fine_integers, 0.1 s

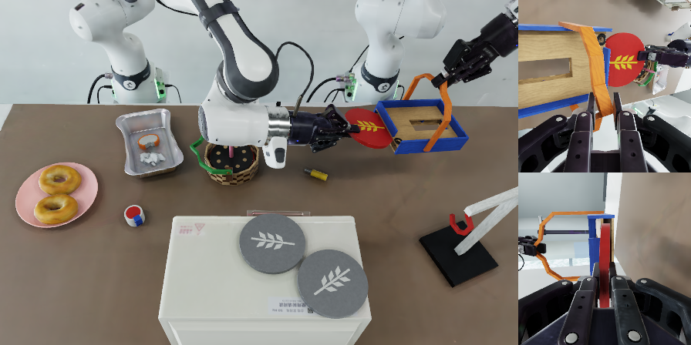R 444 205 214, -16 96 -22, 6 -22 -97, 11. L 396 382 317, 8 -60 -80, 19 -78 60, 21. Camera 1059 -40 887, -59 4 -80, 2 100 3
44390,20478,21447,-17914,-1632,1022,1101,39593,38181,31721,24784,2767,208,2127

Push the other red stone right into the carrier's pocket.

44326,20461,21115,-17540,-1671,1131,1,39587,38214,31696,24793,2769,206,43
